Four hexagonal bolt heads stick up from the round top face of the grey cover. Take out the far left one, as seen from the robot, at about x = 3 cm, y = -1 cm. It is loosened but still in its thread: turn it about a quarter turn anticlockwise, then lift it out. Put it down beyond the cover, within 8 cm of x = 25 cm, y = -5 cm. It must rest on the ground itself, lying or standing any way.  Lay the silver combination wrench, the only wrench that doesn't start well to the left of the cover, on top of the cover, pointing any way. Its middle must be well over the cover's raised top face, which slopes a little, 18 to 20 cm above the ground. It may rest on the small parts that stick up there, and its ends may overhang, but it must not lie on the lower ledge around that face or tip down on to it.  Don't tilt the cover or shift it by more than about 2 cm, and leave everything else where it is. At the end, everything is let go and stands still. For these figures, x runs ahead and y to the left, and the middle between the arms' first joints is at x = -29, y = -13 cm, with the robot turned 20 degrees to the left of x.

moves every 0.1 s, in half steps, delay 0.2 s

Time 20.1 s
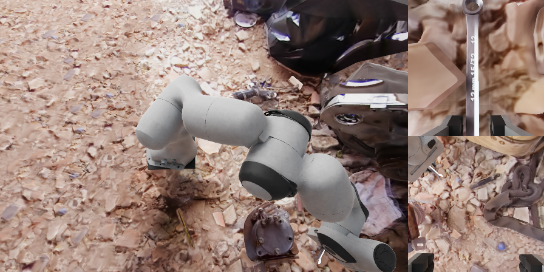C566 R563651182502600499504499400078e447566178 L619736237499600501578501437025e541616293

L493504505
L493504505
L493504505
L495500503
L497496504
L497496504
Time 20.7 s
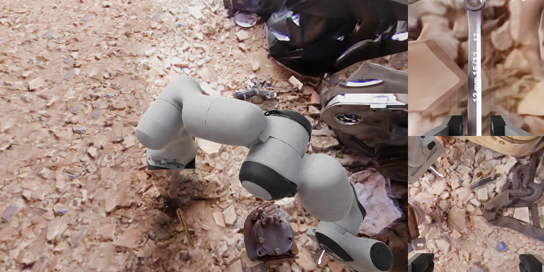C566 R563651182502600499504499400078e447566178 L618737237500600500578500437025e541616293

L497496504
L497496504
L498496502
L498496500
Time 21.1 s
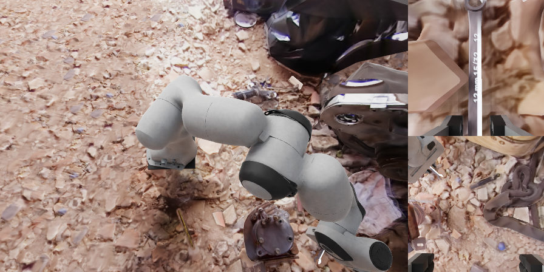C566 R563651182502600499504499400078e447566178 L618737238500600500578500437025e541616293

L498496498
L500496498
L501498496
hold
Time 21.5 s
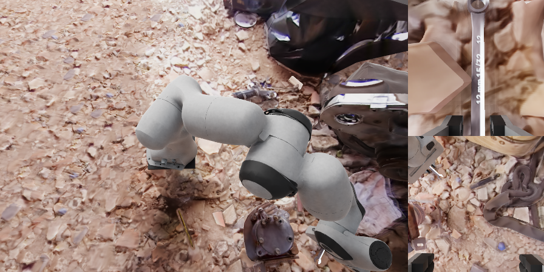C566 R563651182502600499504499400078e447566178 L618736238500600500578500437025e541615294

hold
hold
L498500498500500500475
L500500498502500500475
L500500500502500500487
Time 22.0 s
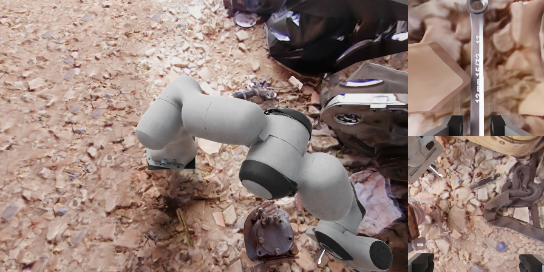C566 R563651182502600499504499400078e447566178 L618736238500600500578500437019e541615294

L500500500502500500487
L500500500502500500487
L500484500
L500468500
L500442500
L500422500
L496418501
